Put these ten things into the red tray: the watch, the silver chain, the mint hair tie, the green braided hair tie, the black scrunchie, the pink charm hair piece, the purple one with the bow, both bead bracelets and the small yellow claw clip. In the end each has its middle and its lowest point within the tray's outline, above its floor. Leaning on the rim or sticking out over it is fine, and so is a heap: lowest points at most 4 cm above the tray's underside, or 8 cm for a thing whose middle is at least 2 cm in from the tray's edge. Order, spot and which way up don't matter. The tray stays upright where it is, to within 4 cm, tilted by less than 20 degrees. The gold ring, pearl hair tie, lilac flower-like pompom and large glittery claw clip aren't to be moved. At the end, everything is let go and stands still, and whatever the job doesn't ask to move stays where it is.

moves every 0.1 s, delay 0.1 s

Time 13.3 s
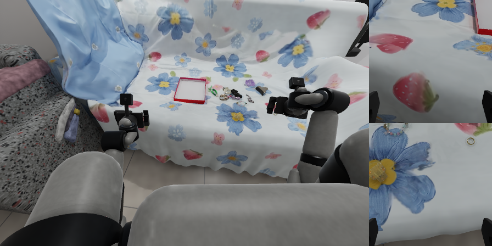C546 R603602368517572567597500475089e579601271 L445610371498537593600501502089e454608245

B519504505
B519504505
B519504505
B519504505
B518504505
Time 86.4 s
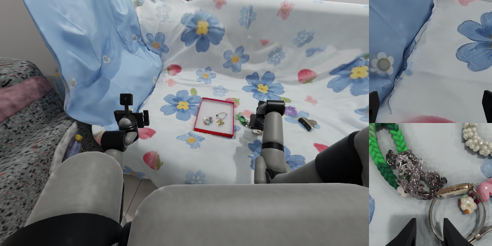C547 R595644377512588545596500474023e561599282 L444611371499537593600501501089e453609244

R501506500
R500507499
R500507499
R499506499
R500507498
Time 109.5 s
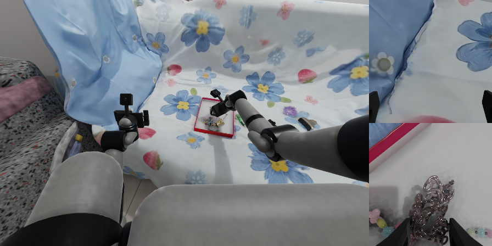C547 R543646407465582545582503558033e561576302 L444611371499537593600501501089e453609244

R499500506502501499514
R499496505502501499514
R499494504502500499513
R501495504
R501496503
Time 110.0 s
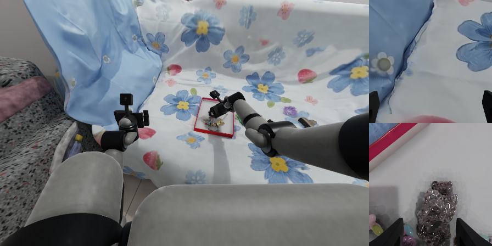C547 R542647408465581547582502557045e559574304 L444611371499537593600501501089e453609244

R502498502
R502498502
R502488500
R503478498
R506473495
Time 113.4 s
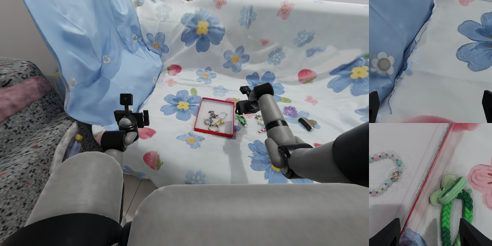C547 R580636398491587549599501516050e572584294 L444611371499537593600501501089e453609244

R513502496499505499500
R506506498500503500500
R506510498
R507512497499503499500
R506509498
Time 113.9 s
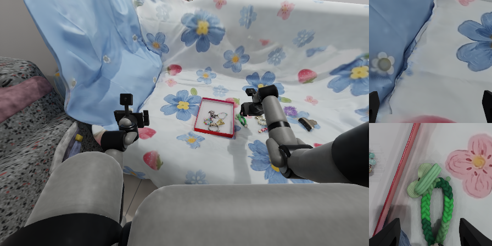C547 R586639396495588548600501509050e572584294 L444611371499537593600501501089e453609244

R504505500
R505505500500502499500
R506506499
R504504499
R502501501
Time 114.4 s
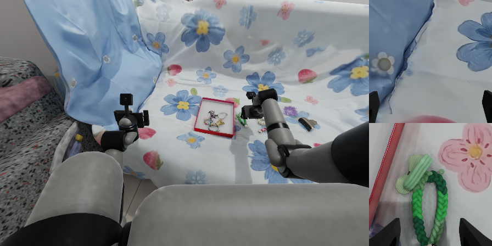C547 R588642395496588547600501507050e571585294 L444611371499537593600501501089e453609244

R502502500
R502501500
R502500500
R502500500
R503500500
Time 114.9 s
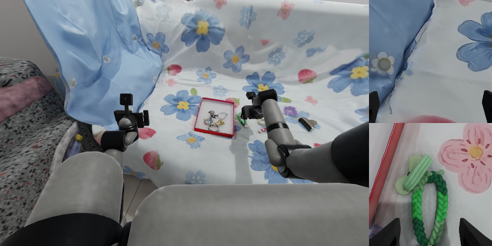C547 R588643395496588547600500507050e571585294 L444611371499537593600501501089e453609244

hold
hold
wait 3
R499502501
R498505502
R498504502
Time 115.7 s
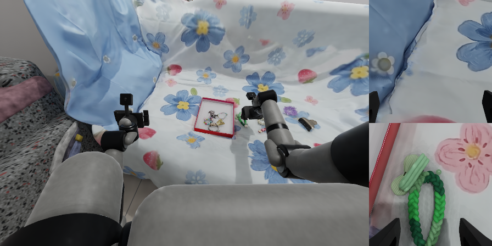C547 R589644395497588547600500506050e571585294 L444611371499537593600501501089e453609244

R498503503500501501500
R499502503
R499501504
R499501504
R500501503
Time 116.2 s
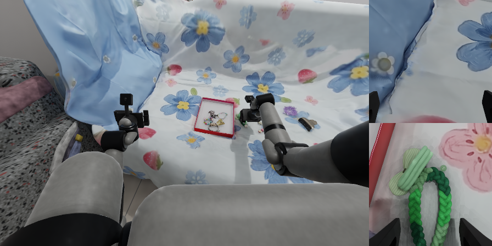C547 R588649395497589546600501505050e569584295 L444611371499537593600501501089e453609244

R499501503
R499501503
R499501503
R500500503
R500500503
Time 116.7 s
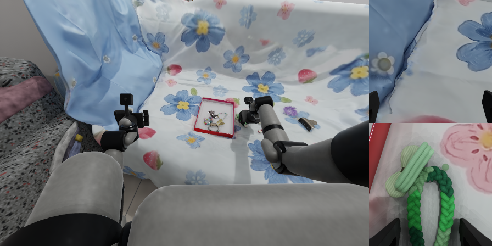C547 R588652395497589546600501505050e569583296 L444611371499537593600501501089e453609244

R500500503
R500500503
R500502502
R500500500
R500500500
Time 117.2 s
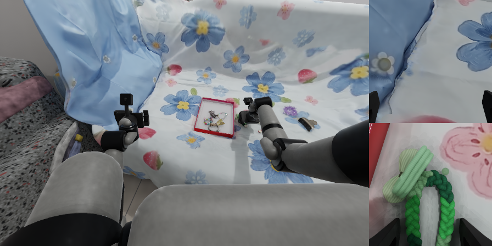C547 R588653396497588547600501505050e568582297 L444611371499537593600501501089e453609244

hold
hold
hold
R500501500
R500501500500500500460
R500501499500500500460
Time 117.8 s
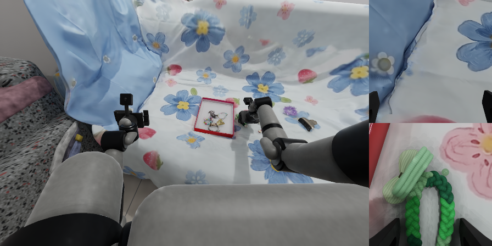C547 R588653396497588548600500505044e568582297 L444611371499537593600501501089e453609244

R499500499500500501464
R499501499499500501466
R500500499499500500466
R500500499500500500466
R503495493
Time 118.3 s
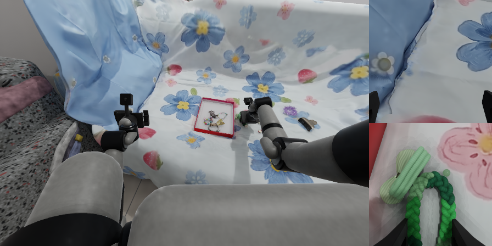C547 R588653396498588548600500505035e568582296 L444611371499537593600501501089e453609244

R507492485
R510484485
R511477489
R505469496
R501466501
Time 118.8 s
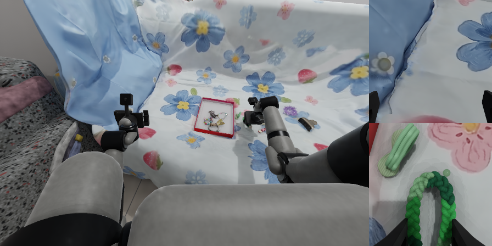C547 R591647390497588547600501504035e572589290 L444611371499537593600501501089e453609244

R500478503
R501490502
R501494502
R500495502
R500494502
R500494502
R500495502
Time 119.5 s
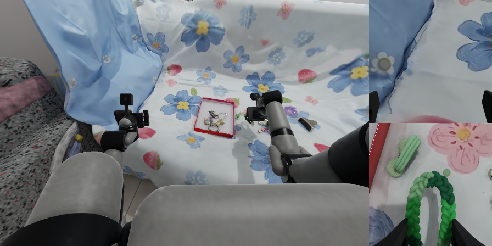C547 R591641390497588547600501504035e573589289 L444611371499537593600501501089e453609244

R500497502
R500497502
R500498501
hold
hold
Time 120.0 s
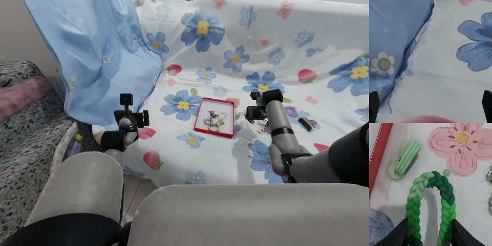C547 R591640391497588547600500505035e573588290 L444611371499537593600501501089e453609244

hold
R496491502
R492482503
R480481509502499500490
R471485515504499500490
R464495514503499500490
R463498514503499500490
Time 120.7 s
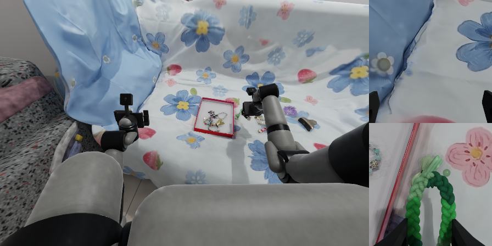C547 R583635394496587549600501506035e570587292 L444611371499537593600501501089e453609244

R465498515504499500490
R466498515504500500490
R465498515503500500490
R464498515503499500490
R465497515504499499490
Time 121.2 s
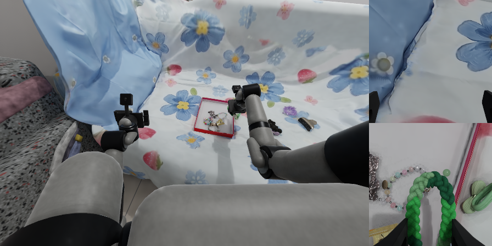C547 R565635400495585553600501507035e559587295 L444611371499537593600501501089e453609244

R466497515504499499490
R466505514
R468510514503500500490
R477518510
R488526505
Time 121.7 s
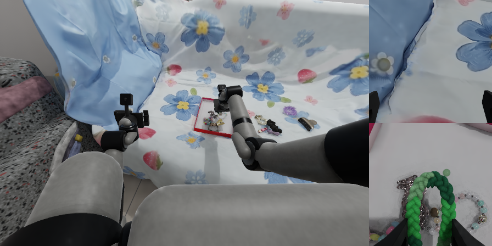C547 R548638407494582558600501509035e549583299 L444611371499537593600501501089e453609244

R497518501
R501509501
R501505503
R500504501501500499514
R500501500500500499514
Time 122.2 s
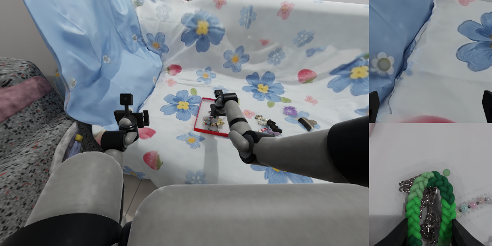C547 R547647408494582558600501509035e547580301 L444611371499537593600501501089e453609244

R501499501500500500513
hold
R501498501
R501498501
hold
R501490498
R501480497
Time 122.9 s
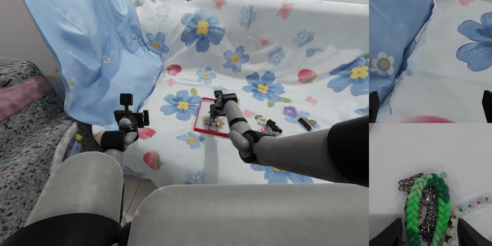C547 R547646408494582558600501509047e547580301 L444611371499537593600501501089e453609244

R499474495
R501476491
R502490492
R501501495
R500505496
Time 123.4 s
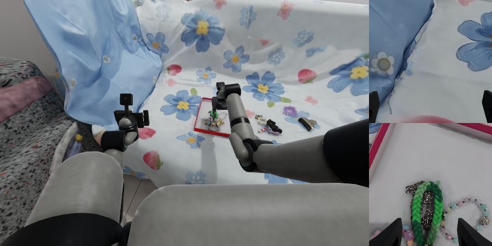C547 R547634407495580559600500509047e548584298 L444611371499537593600501501089e453609244

R499504497
R499503498
R499503498
R499502498
R499501498
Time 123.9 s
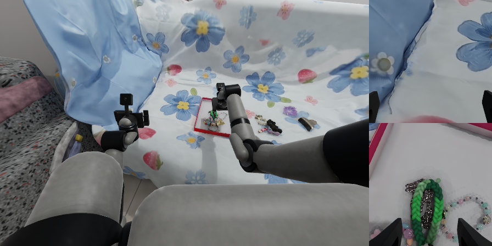C547 R547635407494581559600500509047e548584297 L444611371499537593600501501089e453609244

hold
hold
hold
hold
R511499500501503500500
R521499499502506500500
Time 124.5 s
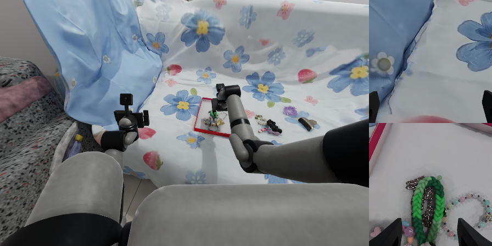C547 R547636406494581558600501509047e548585297 L444611371499537593600501501089e453609244

R533499499502509499495
R539500498502510499495
R540498499503510499494
R539497499503510499500
R538498499503510499500
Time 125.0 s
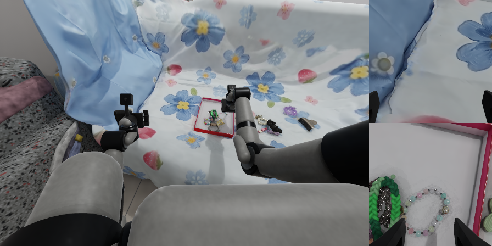C547 R563636405502580560600501495041e550587296 L444611371499537593600501501089e453609244

R535498499503509498500
R524497500502506498500
R519499500501505499494
R518499501502505499494
R519499500502504499500
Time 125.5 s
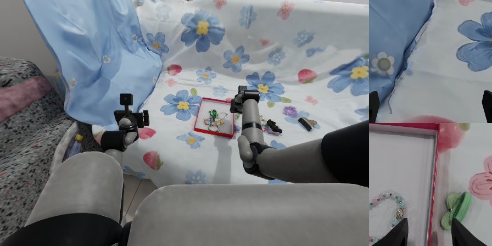C547 R576637404510578562599501483035e551587296 L444611371499537593600501501089e453609244

R514498501502503499500
R513499501501503499500
R510499501
R508498502501502499500
R507500502
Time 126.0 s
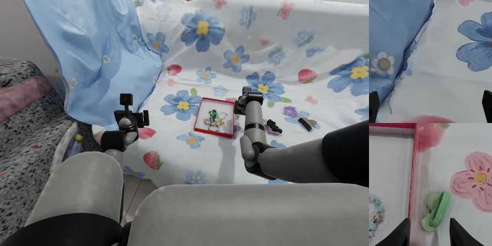C547 R581638404513577562598500480034e552587296 L444611371499537593600501501089e453609244

R506503501
R505503501501502499500
R505499502
R503496502
R502495503
